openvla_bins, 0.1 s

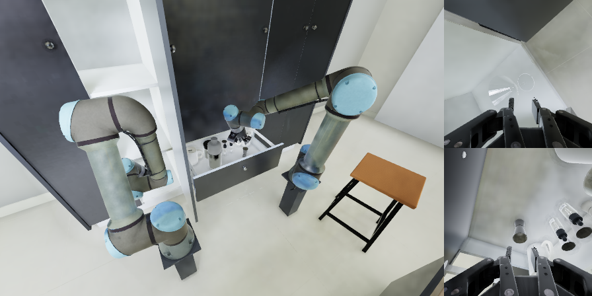R 134 -41 1112, 29 43 86, -81 -37 46, 35. L -453 184 1109, 0 33 94, -13 93 -33, 32. Camera 821, 0 -78 -63

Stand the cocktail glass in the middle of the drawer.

128 128 128 128 128 128 101 126 128 130 130 127 132 93
